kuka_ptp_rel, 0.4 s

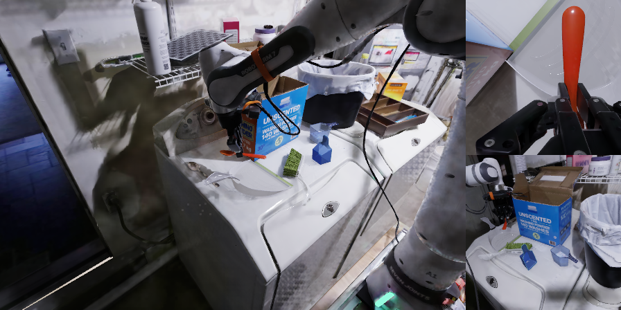R joints -2 14 18 -112 -14 113 -22, 537 109 98, -16 -20 -97, -72 70 -2, 16. Camera 17 517 567, 65 -48 -59, -58 -81 1

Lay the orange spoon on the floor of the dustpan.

PTP_REL {A1 -0.27, A2 -5.61, A3 -0.26, A4 -7.84, A5 1.22, A6 2.77, A7 -2.14}
GRIP(0.0)
